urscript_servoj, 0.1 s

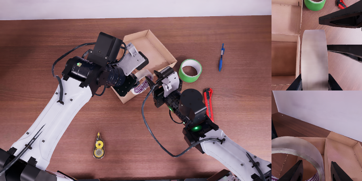R joints 27 77 29 39 -8 -2, 347 -38 226, 80 58 -17, 59 -81 0, 35. L joints -26 94 87 -56 22 19, 327 22 239, 21 -53 -82, -79 -58 17, 25. Camera 37 11 902, 36 1 -93, -1 -100 -1
servoj([0.4718, 1.3449, 0.5006, 0.6739, -0.1417, -0.0275]) # right
rq_move(160) # right
servoj([-0.4561, 1.6416, 1.5105, -0.9700, 0.3917, 0.3400]) # left
rq_move(187) # left

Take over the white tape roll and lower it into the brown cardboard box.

servoj([0.4246, 1.1133, 0.3757, 0.5358, -0.1817, -0.0340]) # right
rq_move(159) # right
servoj([-0.4578, 1.6342, 1.5112, -0.9748, 0.3974, 0.3349]) # left
rq_move(255) # left
